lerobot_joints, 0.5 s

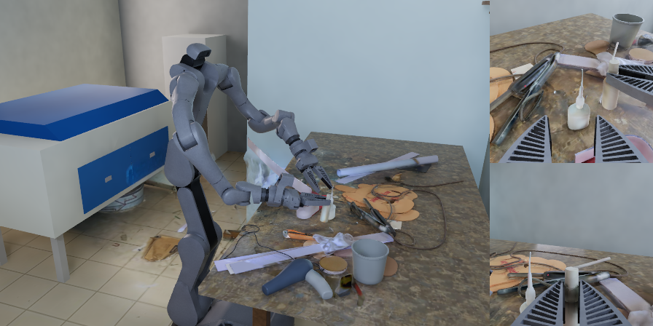R joints -11 -60 -123 -90 66 50 -22, 505 -181 113, 90 42 -13, 42 -91 1, 18. L joints 48 26 38 -116 -55 59 27, 467 -55 114, 66 -44 -61, -56 -83 0, 60. Base. Camera 792 -1761 848, -35 87 -34, 93 37 0
{"right_j1.pos": -10.5, "right_j2.pos": -60.3, "right_j3.pos": -122.8, "right_j4.pos": -89.9, "right_j5.pos": 66.3, "right_j6.pos": 49.8, "right_j7.pos": -21.6, "right_grip.pos": 15, "left_j1.pos": 47.8, "left_j2.pos": 26.5, "left_j3.pos": 37.6, "left_j4.pos": -115.5, "left_j5.pos": -54.8, "left_j6.pos": 59.3, "left_j7.pos": 26.6, "left_grip.pos": 50, "forward.pos": 0.0, "left.pos": 0.0, "turn_left.pos": 0.0}

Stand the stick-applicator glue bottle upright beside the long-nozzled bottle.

{"right_j1.pos": -21.5, "right_j2.pos": -49.3, "right_j3.pos": -118.2, "right_j4.pos": -71.2, "right_j5.pos": 68.8, "right_j6.pos": 63.1, "right_j7.pos": -18.0, "right_grip.pos": 10, "left_j1.pos": 46.8, "left_j2.pos": 27.6, "left_j3.pos": 39.0, "left_j4.pos": -115.3, "left_j5.pos": -56.8, "left_j6.pos": 57.9, "left_j7.pos": 27.8, "left_grip.pos": 52, "forward.pos": 0.0, "left.pos": -0.1, "turn_left.pos": 0.0}
